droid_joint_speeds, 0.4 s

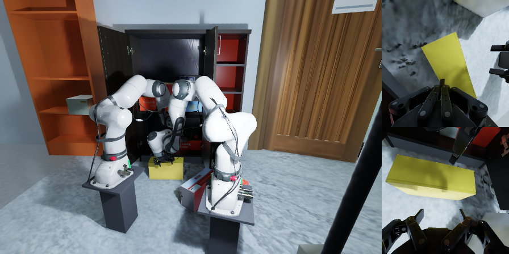R joints 45 55 10 -106 -87 149 110, 374 173 185, 48 -4 -88, 31 -93 21, 90. L joints -13 56 0 -95 7 131 82, 541 193 193, -32 16 -94, -92 17 34, 1. Camera -730 -333 921, 91 26 -33, 27 -96 1

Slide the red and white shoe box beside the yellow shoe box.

[-0.21, -0.38, 0.02, -0.41, 0.12, 0.13, -0.52, 0.00, 0.01, -0.18, -0.12, -0.32, -0.01, 0.17, 0.03, 1.00]
